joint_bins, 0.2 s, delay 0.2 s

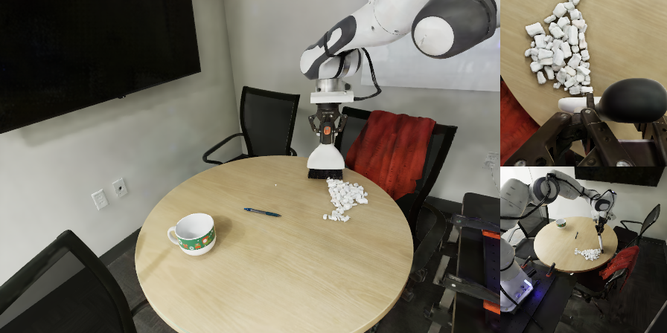R joints -12 56 -29 -72 32 111 22, 622 -339 200, -8 18 -98, 93 36 -1, 39. Camera 296 573 640, 53 -69 -49, -82 -56 -10

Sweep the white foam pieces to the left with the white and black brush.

137 118 128 109 128 137 130 1
